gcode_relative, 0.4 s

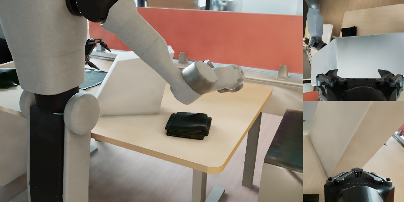R 468 -214 100, 13 91 -39, 95 0 32, 0. L 366 79 222, 11 -82 -56, -23 52 -82, 102. Camera -725 -808 594, 80 47 -38, 50 -86 -1

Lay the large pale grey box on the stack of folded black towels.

T1 G91 G1 X10.2 Y17.6 Z-14.2 A-2.2 B-0.8 C3.1 S0.0
T2 G91 G1 X-17.0 Y-7.0 Z-17.5 A-0.4 B-1.8 C0.4 S101.8
